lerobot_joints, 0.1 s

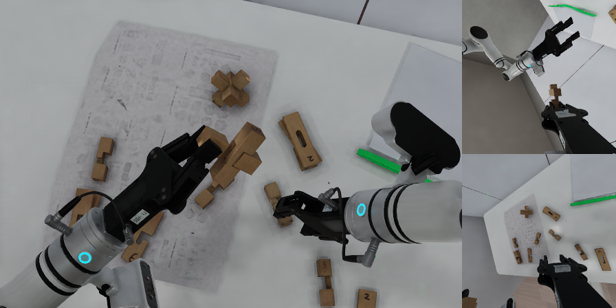R joints 43 96 -102 -93 70 90 58, 321 -61 179, 2 46 -89, -20 -87 -45, 39. L joints 11 -105 -45 -90 -11 -50 313, 334 58 359, 72 -58 39, 67 43 -60, 19. Camera 157 -17 949, 28 7 -96, 26 -97 0
{"right_j1.pos": 42.9, "right_j2.pos": 96.3, "right_j3.pos": -102.4, "right_j4.pos": -92.7, "right_j5.pos": 70.2, "right_j6.pos": 89.8, "right_j7.pos": 58.3, "right_grip.pos": 63, "left_j1.pos": 10.9, "left_j2.pos": -105.1, "left_j3.pos": -45.0, "left_j4.pos": -90.4, "left_j5.pos": -10.9, "left_j6.pos": -49.6, "left_j7.pos": 313.5, "left_grip.pos": 31}

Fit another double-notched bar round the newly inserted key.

{"right_j1.pos": 38.5, "right_j2.pos": 97.3, "right_j3.pos": -107.0, "right_j4.pos": -100.1, "right_j5.pos": 63.3, "right_j6.pos": 85.6, "right_j7.pos": 54.6, "right_grip.pos": 65, "left_j1.pos": 11.0, "left_j2.pos": -105.1, "left_j3.pos": -45.0, "left_j4.pos": -90.4, "left_j5.pos": -10.9, "left_j6.pos": -49.6, "left_j7.pos": 313.5, "left_grip.pos": 0}
